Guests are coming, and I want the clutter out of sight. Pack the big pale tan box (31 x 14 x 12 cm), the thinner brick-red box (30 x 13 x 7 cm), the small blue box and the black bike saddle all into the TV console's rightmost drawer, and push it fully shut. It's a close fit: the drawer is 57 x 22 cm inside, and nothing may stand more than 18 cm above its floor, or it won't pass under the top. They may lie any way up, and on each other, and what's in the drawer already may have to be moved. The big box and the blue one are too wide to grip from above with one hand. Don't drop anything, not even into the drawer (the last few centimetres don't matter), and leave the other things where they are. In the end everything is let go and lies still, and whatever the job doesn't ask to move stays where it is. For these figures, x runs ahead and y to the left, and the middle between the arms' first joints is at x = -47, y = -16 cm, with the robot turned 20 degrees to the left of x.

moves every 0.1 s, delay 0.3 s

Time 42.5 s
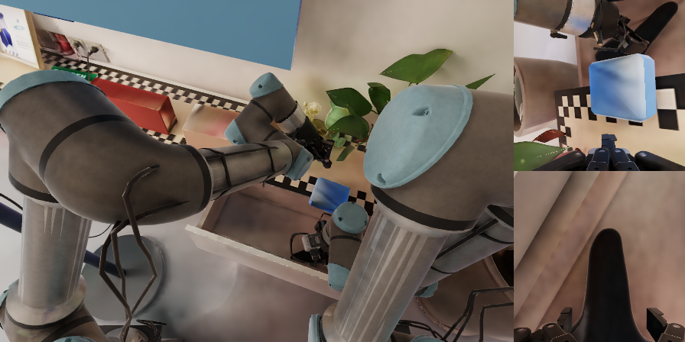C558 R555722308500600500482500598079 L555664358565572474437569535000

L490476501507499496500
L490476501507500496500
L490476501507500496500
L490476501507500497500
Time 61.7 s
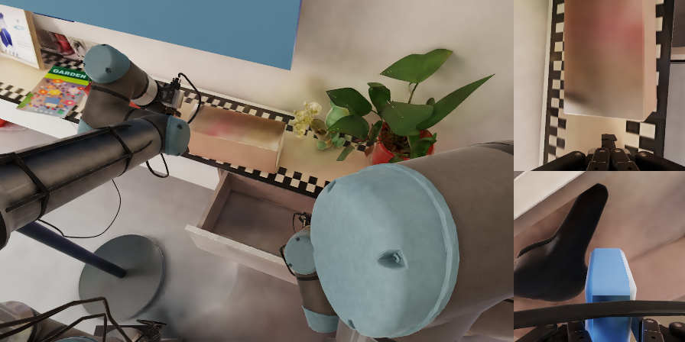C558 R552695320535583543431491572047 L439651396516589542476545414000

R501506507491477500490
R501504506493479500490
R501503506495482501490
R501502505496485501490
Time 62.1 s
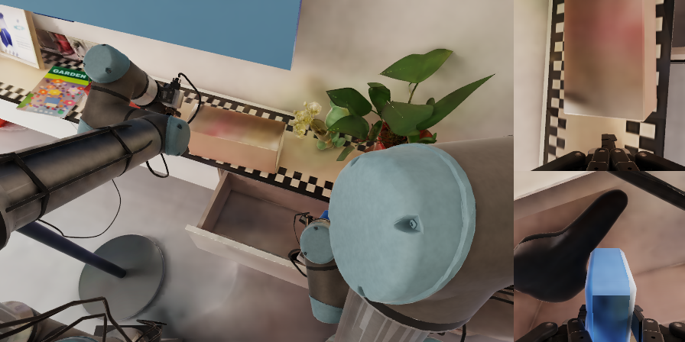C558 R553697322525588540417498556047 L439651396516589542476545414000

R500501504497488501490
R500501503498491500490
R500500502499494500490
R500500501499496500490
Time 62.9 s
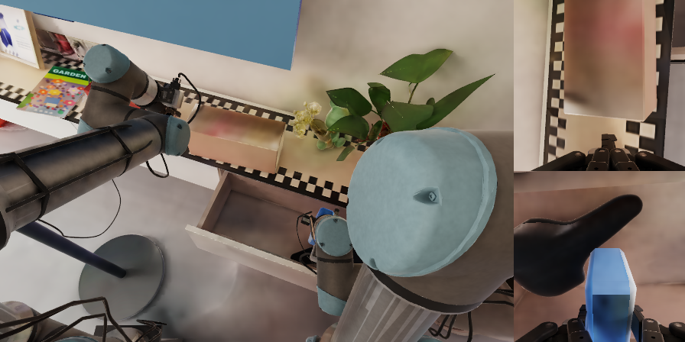C558 R553698324517590540408500539047 L439651396516589542476545414000

hold
hold
R501504503
R503508507
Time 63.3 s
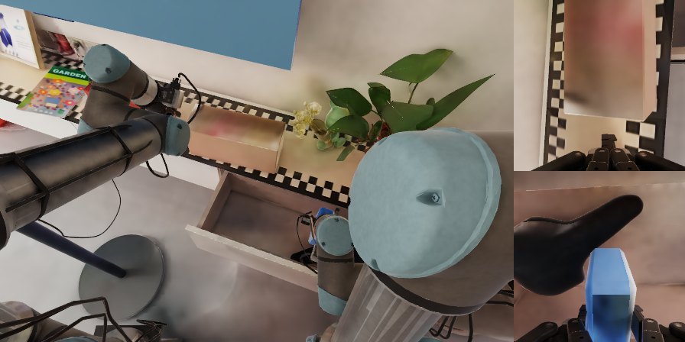C558 R553698324517590540408500539047 L439651396516589542476545414000

R504511511
R505513515
R505514516
R505515517
R505516517
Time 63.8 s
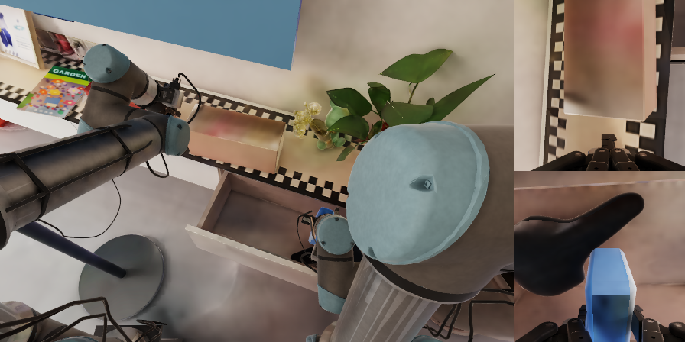C558 R553700325517590539408500539047 L439651396516589542476545414000

R505516517
R505517514
R504518512
R503520508
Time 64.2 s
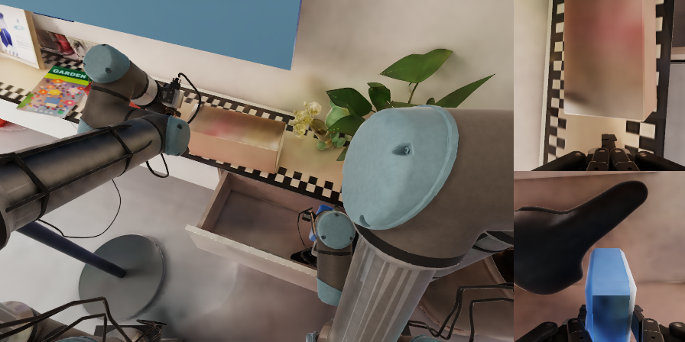C558 R555703329517590539408500539047 L439651396516589542476545414000

R502521506
R501517503
R500517502
R500516501
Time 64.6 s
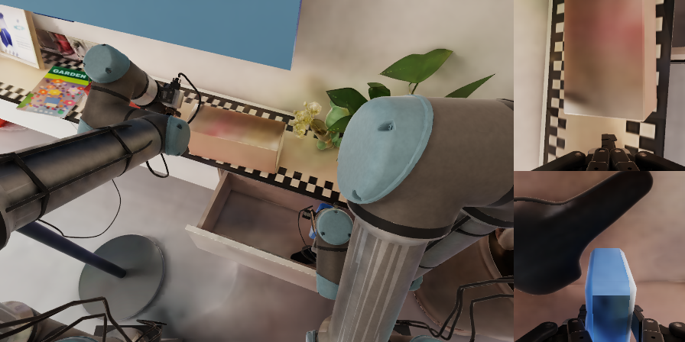C558 R556708331517590540408500539047 L439651396516589542476545414000

R500515501
R500514501
R500514501
R500513501
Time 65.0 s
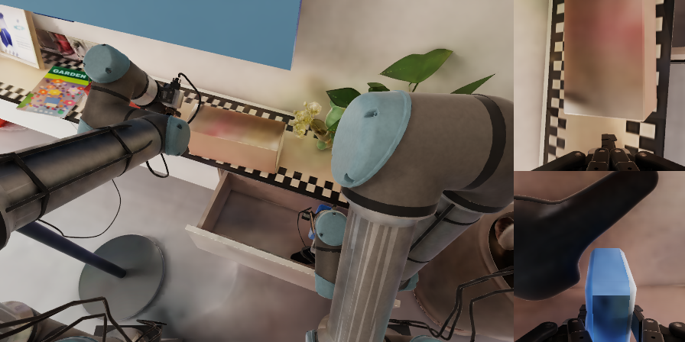C558 R556712332517590540408500539047 L439651396516589542476545414000

R500512501
R500511501
R500510501
R500510500
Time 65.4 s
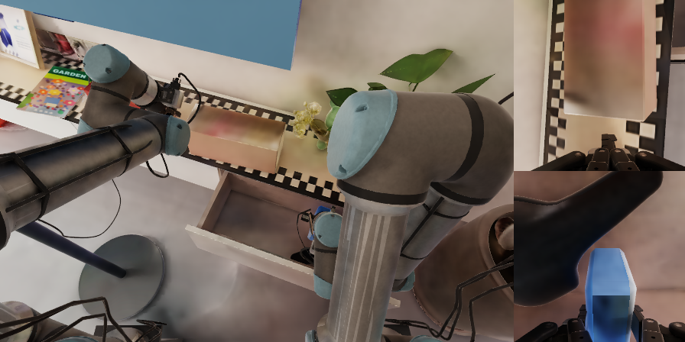C558 R556715332517590540408500539047 L439651396516589542476545414000

R500509500
R500508500
R500508500
R500506501
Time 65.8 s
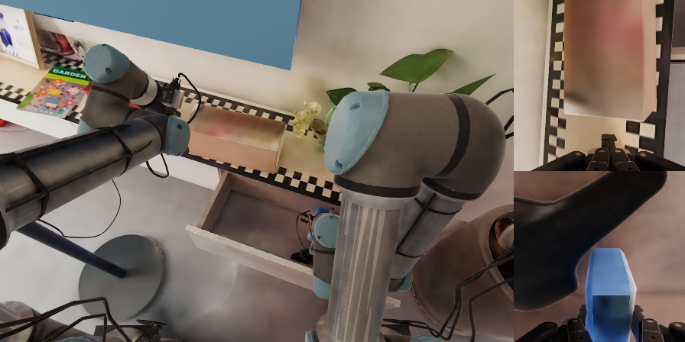C558 R556717332517590540408500539047 L439651396516589542476545414000

R500506501
R500505501
R500505501
R500505500
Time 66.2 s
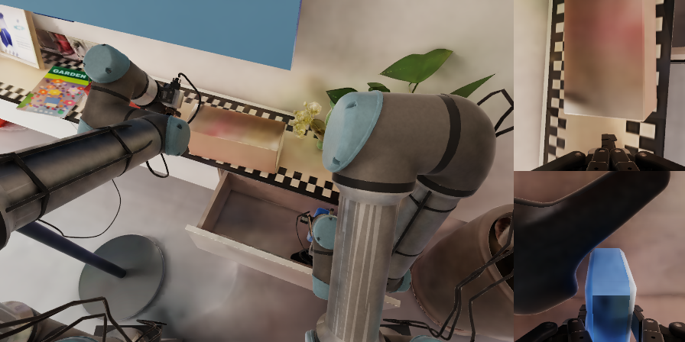C558 R556718332517590540408500539047 L439651396516589542476545414000

R500505500
R500505500
R500505500
R500505501
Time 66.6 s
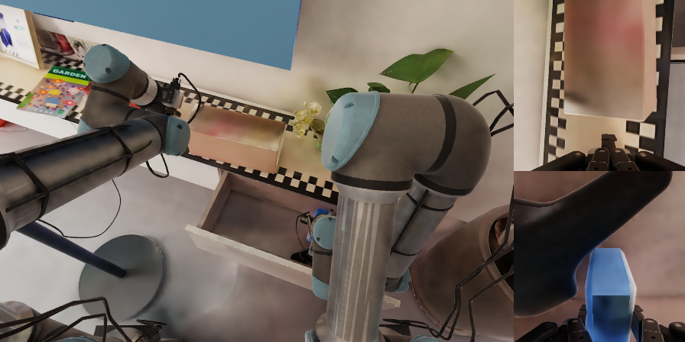C558 R556720332517590540408500539047 L439651396516589542476545414000

R500505501
R500505501
R500505500
R500504500
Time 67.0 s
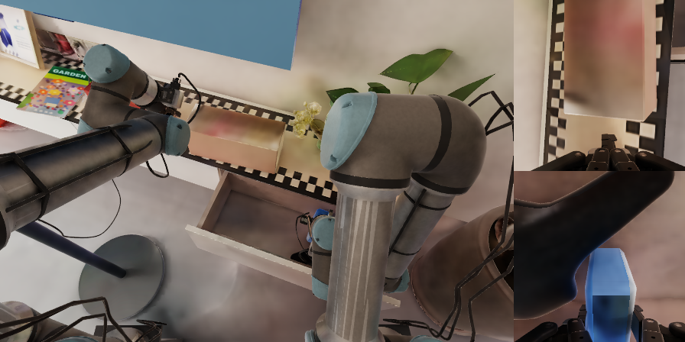C558 R556721332517590540408500539047 L439651396516589542476545414000

R500503500
R500502500
hold
hold
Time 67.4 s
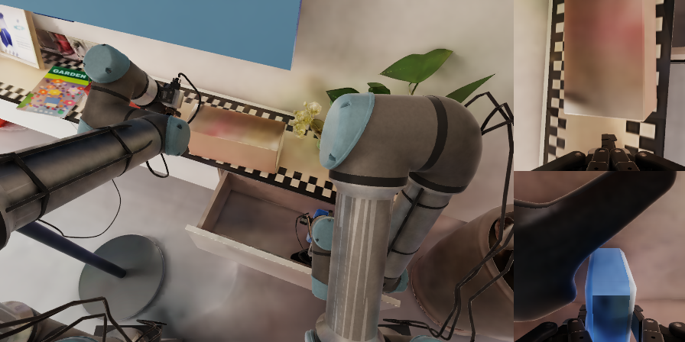C558 R556721332517590540408500539047 L439651396516589542476545414000

hold
hold
hold
hold
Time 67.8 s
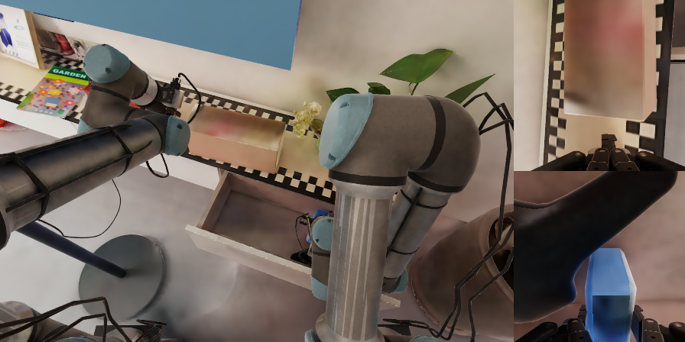C558 R556722332517590540408500539047 L439651396516589542476545414000

R500500500500500500515
R500499500500500500515
R500499500500500500515
R500499500500500500515
R500493499500500500515
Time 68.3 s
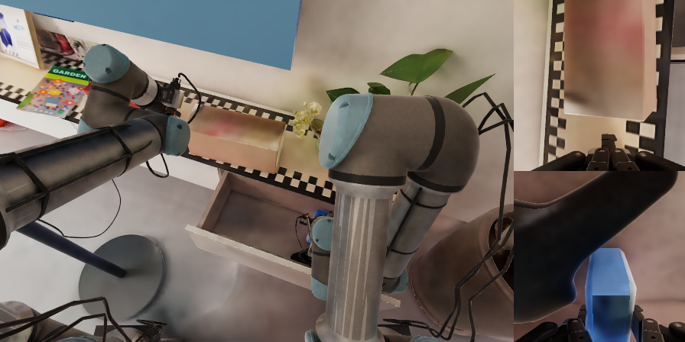C558 R556722332517590540408500539047 L439651396516589542476545414000

R500488499
R499483497
R499479497
R499478496
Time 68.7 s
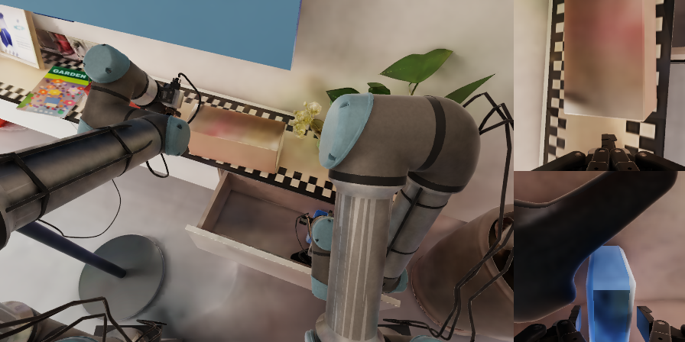C558 R556721332517590540408500539062 L439651396516589542476545414000

R498477496500501500500
R497477496501504502500
R496477496501507503500
R494477496502510505500
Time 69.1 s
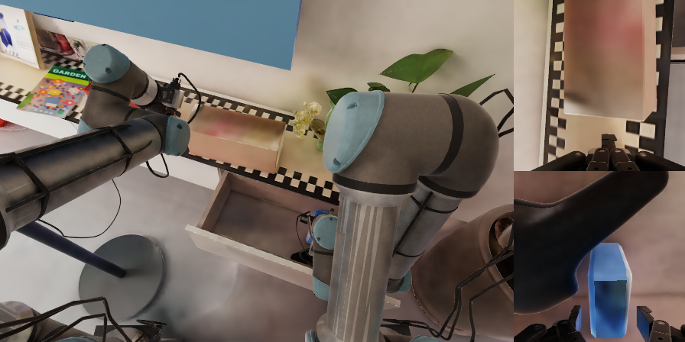C558 R556716331517590540408500539062 L439651396516589542476545414000

R493477497502513507500
R492478497503515508500
R491478497503516509500
R491478497503517509500
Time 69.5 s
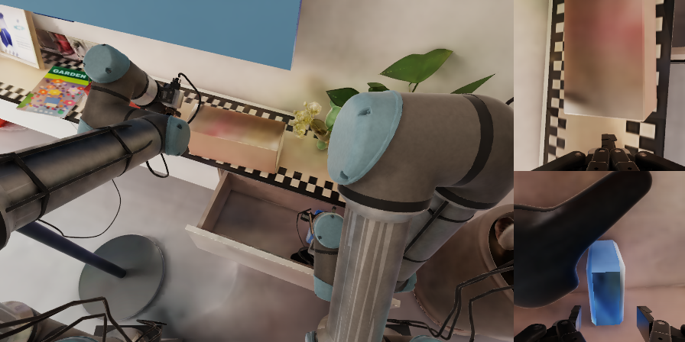C558 R555711331517590540410497544062 L439651396516589542476545414000

R491478497503517509500
R491478497503517509500
R491478497503517509500
R490478497503518510500
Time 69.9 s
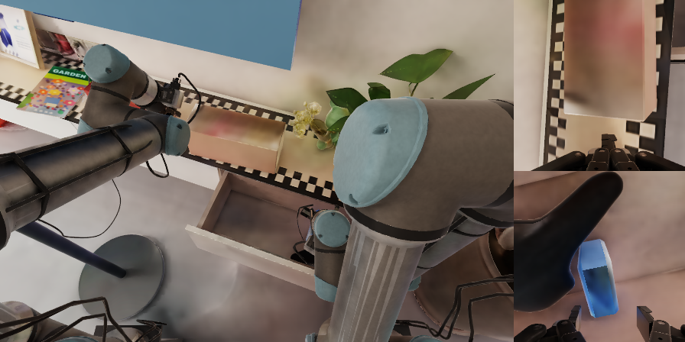C558 R553705330515590540418489556062 L439651396516589542476545414000

R490478497503518510500
R490478497503518510500
R491478497503517509500
R491478497503517509500
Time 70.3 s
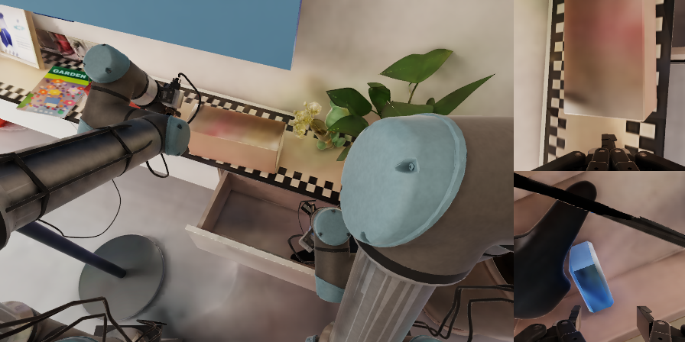C558 R551700330514590540428481567062 L439651396516589542476545414000

R491478497503517509500
R493484498502513507500
R495489499501509505500
R497494499501505503500
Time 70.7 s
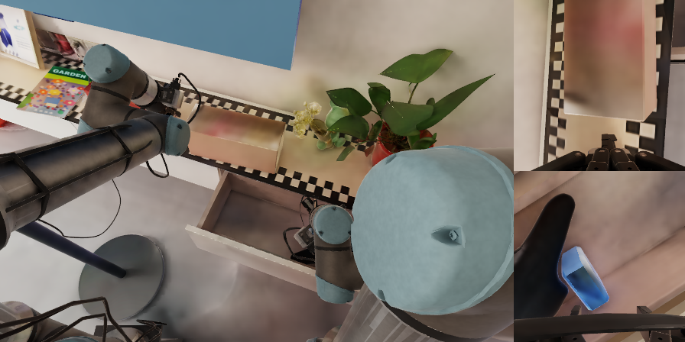C558 R549695329513590541441474576062 L439651396516589542476545414000

R498497500500503502500
R499498500
hold
hold
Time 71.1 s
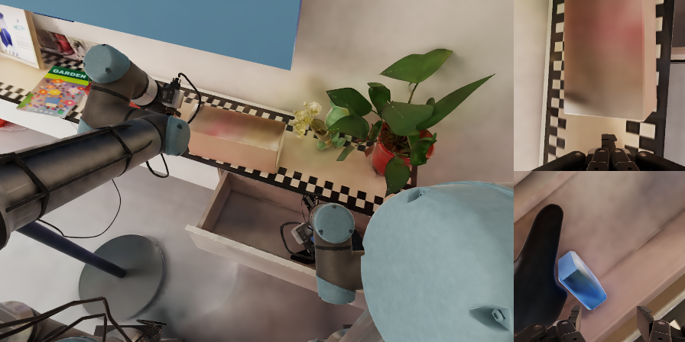C558 R548692329513590541448471580062 L439651396516589542476545414000

hold
hold
hold
R499499503
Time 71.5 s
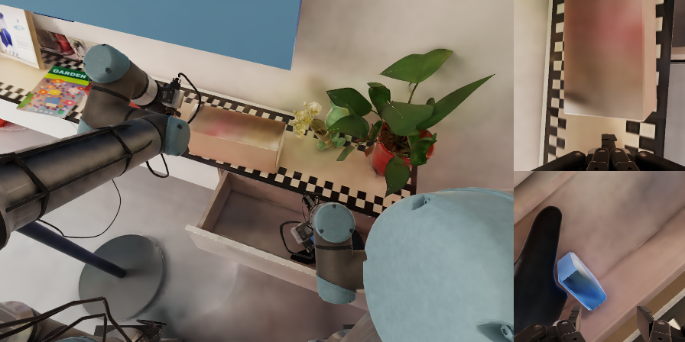C558 R547692329512591540449471581062 L439651396516589542476545414000

R497496511501503501500
R493492522502508504500
R487485536503513506500
R482476549504519509500
R476467559505523512500
R471457566506527514500
